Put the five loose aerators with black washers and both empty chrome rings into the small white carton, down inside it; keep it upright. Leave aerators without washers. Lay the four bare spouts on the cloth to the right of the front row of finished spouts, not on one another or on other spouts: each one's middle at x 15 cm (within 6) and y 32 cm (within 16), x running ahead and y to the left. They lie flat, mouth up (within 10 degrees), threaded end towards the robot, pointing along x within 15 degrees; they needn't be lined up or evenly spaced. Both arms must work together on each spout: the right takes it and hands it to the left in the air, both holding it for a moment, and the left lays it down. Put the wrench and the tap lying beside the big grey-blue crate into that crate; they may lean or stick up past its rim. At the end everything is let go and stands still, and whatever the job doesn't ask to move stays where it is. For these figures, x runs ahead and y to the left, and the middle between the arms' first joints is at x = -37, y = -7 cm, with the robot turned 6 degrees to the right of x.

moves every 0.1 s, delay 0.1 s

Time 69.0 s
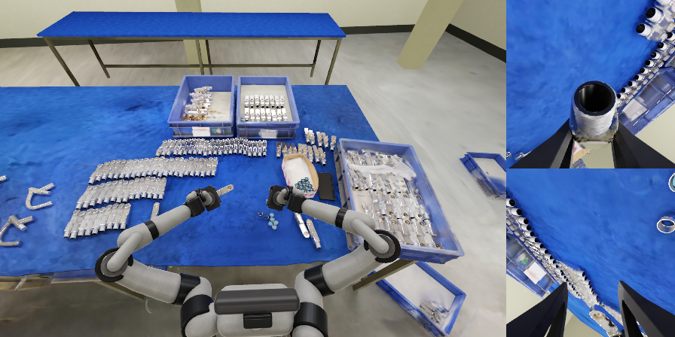C551 R523718387469575558472551419042e594653305 L455722391514573567451446569029e403663293

R524506493489514502500 L462505503495482491490
R524507492489515502500 L462507501495482490490
R524506492489515502500 L461507499495482490490
R523506491490515502500 L462507497495482491490
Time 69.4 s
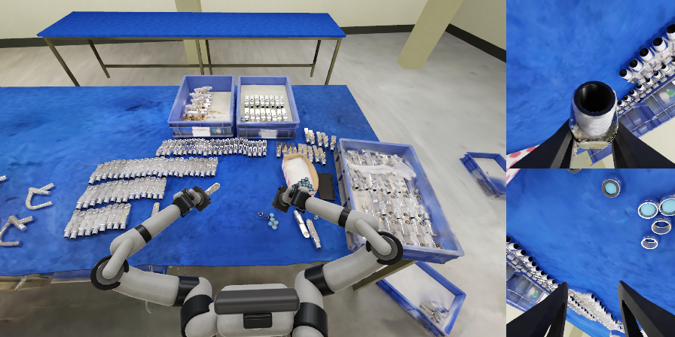C551 R531721385477583551457539418042e595653304 L442724390508576565432457560029e400667289

R524507490491516503500 L462508497495481491490
R515505493495510502500 L477505498498488494490
R515505492495510502500 L476505497498489494490
R518507488492513502500 L470507494497486493490
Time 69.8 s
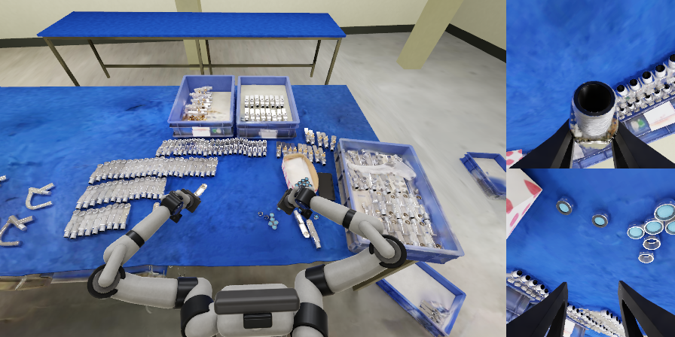C551 R539724381483588545442528424042e598655302 L430728388503579561417469545029e398672285

R515506491494509501500e506512496 L475504497498488495490
R514505491495509501500e508514495 L476506495498488494490
R517508486493513502500 L472508492497485492490
R514509488493510502500 L474505495499488495490
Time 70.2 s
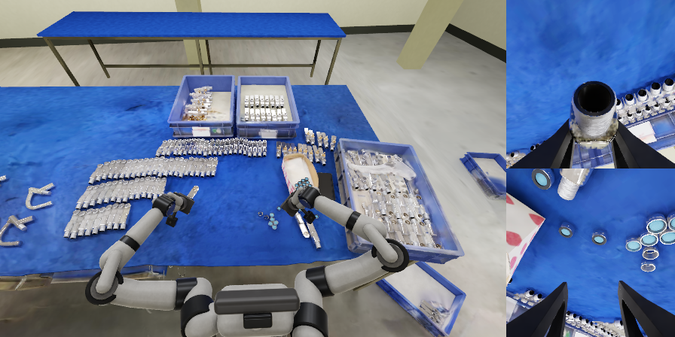C551 R545726376488591539430520432042e600658299 L419730385499581558407478530029e396676281

R515508488494510502500 L475507493498488495490
R518510484493513503500 L472509490497486493490
R515509486494510502500 L476506493499488494490
R513506488495509502500 L475507493499488494490
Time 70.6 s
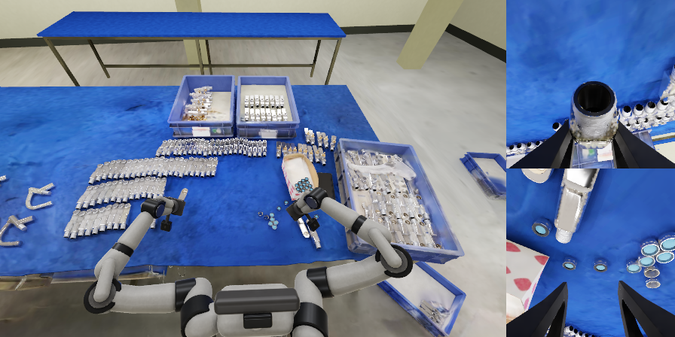C551 R552730372490594533420512442042e603662296 L409733382496583556402485514029e395681277

R517507484493512502500 L472509490497485492490
R514508486494509502500e507515492 L476506493498488494490
R513506488495509502500e506516492 L476509492498488495490
R515507487494511502500 L476512491498487494490
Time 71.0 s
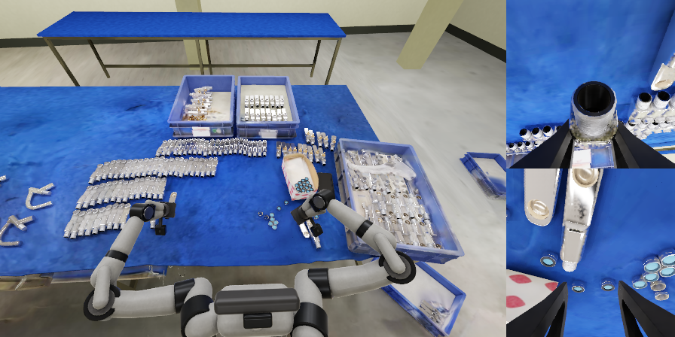C551 R557732367493596527413507452042e606666293 L401736378494585552400494499029e395685273

R514510486493510502500 L476511493498488494490
R510506490496507501500 L486516495499493496490
R508502493497505501500 L495518498500497498490
R507502493497505501500 L497518500
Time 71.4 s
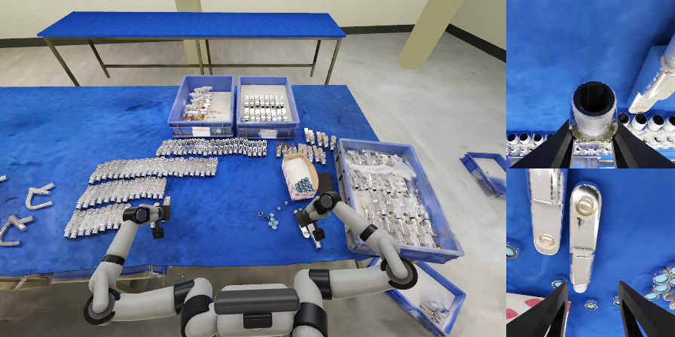C551 R561736363494598521408502462042e608670291 L395742376493587549401499488029e395687272

R506502495498504501500 L498514500
R505501496498503501500 L498511501501499499490
R504501496498502500500 L498508502
R504501496498502500500 L499506502
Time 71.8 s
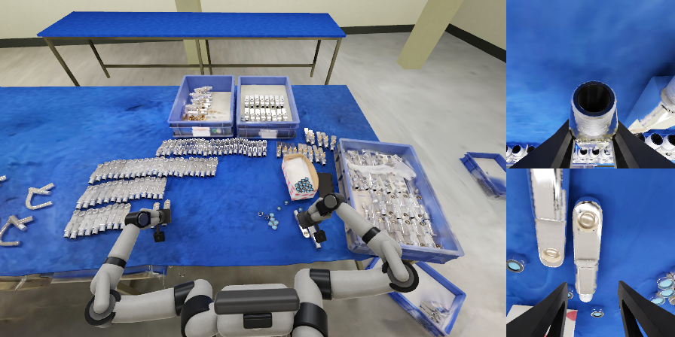C551 R563737361494598518406501466042e608671289 L394747375494587549401500487029e395688271

R503500496 L498506502
R503501496499502501500 L498506502500499500490
R503500497499502501500 L498506502
R502501497 L498504503
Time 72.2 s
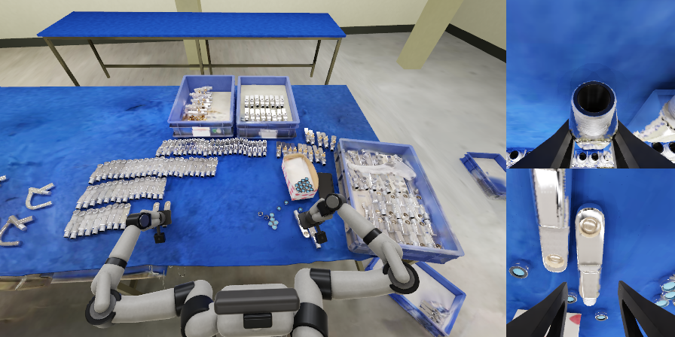C551 R564737360494598517405500468042e609672289 L394750374493587548401500486029e395689271

R501500498 L499502503
L499500503
L500498503
L499498503
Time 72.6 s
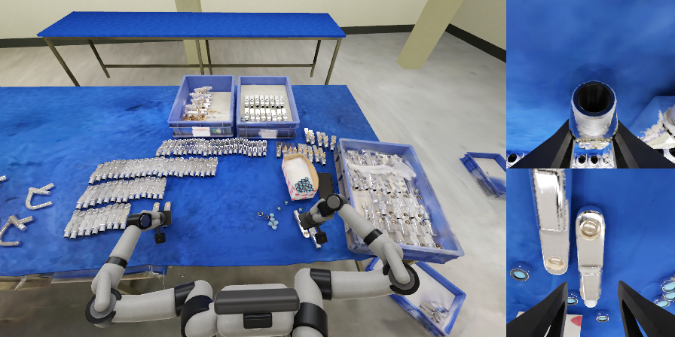C551 R565738360494598517405500469042e609673288 L393751375493587548401500486029e395689271

L499498503
L500499502
hold
hold
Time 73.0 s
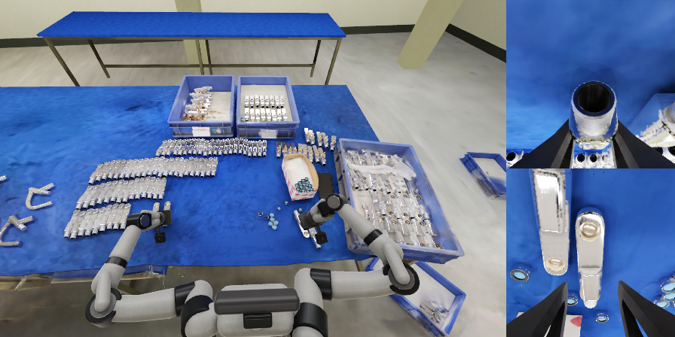C551 R565737360494598517405499469042e609673288 L393751375493587549401500486029e395688272

hold
R500509501500501500500 L500499500500500500518
R500518502 L500499500500500500518
R499525503500502500500 L500488497500500500517
R498523502 L501481494
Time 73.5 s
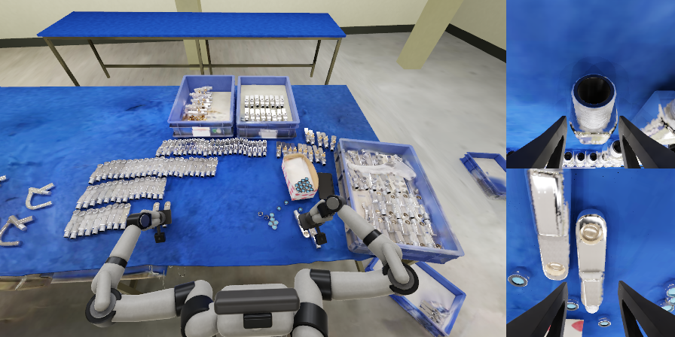C551 R565742361494598517404499471042e609674289 L393750375493587549401500486045e395689271

R498516501 L500480494
R498513501 L501485494
R498511502 L501490493
R498510502 L501490494
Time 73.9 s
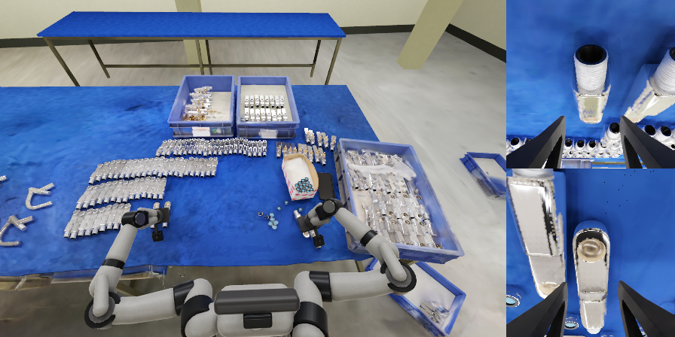C551 R565747361494598516404499471042e609675289 L393743374493587550401500485045e395689270

R498509502 L501491495
R498507502 L501493495
R498506502 L501495495
R498504503 L501496496
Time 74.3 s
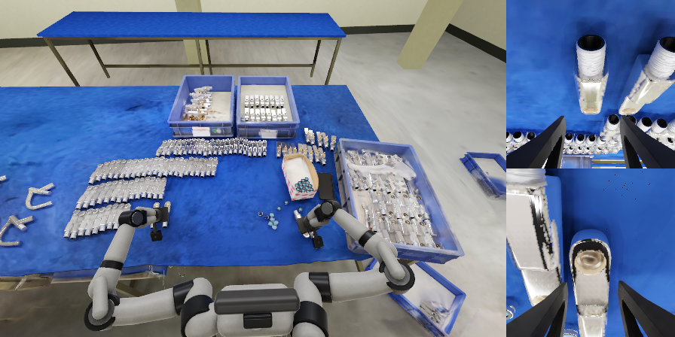C551 R564751361494599516404499471042e608675290 L393739373493587549401500485045e395690269

R498505503501500500500 L500495496
R499506503 L500495495
R499505503 L500496496
R499502503 L501499497
